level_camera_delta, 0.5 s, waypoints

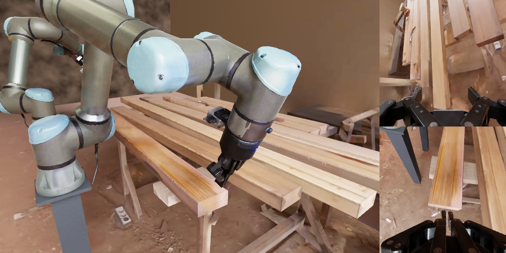R 77 315 485, -18 91 36, 76 -11 64, 7. L -737 234 1874, 72 70 2, -64 67 -38, 88. Camera 463, 0 34 94, 100 0 0

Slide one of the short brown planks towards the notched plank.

R508512484501507505493 L490508519496496498500
